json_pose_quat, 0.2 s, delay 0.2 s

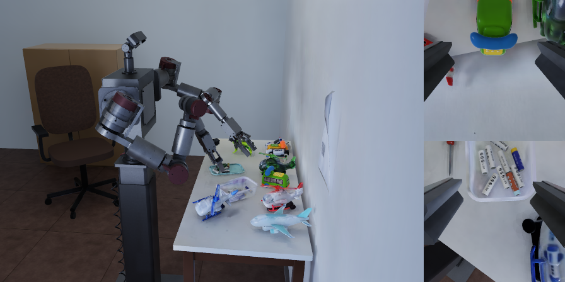R 374 -165 172, 34 31 -89, 53 -84 -9, 59. L 520 53 156, 67 -25 -70, 35 94 0, 71. Camera 515 -1774 879, -10 93 -34, 99 11 0
{"right": {"position": [0.374, -0.165, 0.172], "rotation": [0.106, -0.936, -0.260, -0.210], "gripper": 0.059}, "left": {"position": [0.520, 0.053, 0.156], "rotation": [0.379, 0.164, 0.908, -0.067], "gripper": 0.071}}

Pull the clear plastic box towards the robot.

{"done": true}
